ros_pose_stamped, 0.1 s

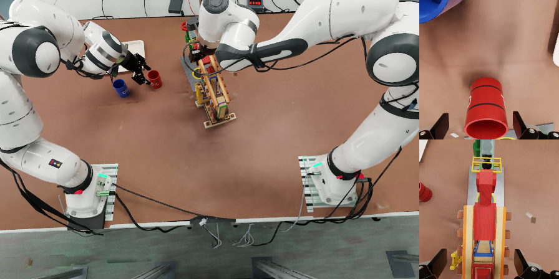R 428 -8 267, 31 7 -95, 30 -95 3, 90. L 510 281 72, 1 -49 -87, 100 2 0, 86. Camera -257 11 1030, 39 -1 -92, -5 -100 -1
right_pose: {position: {x: 0.4283, y: -0.0082, z: 0.2673}, orientation: {x: -0.975, y: -0.153, z: -0.162, w: 0.011}}
right_gripper: {position: 0.0896}
left_pose: {position: {x: 0.5100, y: 0.2809, z: 0.0723}, orientation: {x: 0.677, y: 0.691, z: -0.174, w: 0.180}}
left_gripper: {position: 0.0855}

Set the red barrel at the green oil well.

right_pose: {position: {x: 0.4284, y: -0.0081, z: 0.2674}, orientation: {x: -0.975, y: -0.152, z: -0.162, w: 0.012}}
right_gripper: {position: 0.0895}
left_pose: {position: {x: 0.5168, y: 0.2714, z: 0.0574}, orientation: {x: 0.673, y: 0.693, z: -0.176, w: 0.189}}
left_gripper: {position: 0.0853}
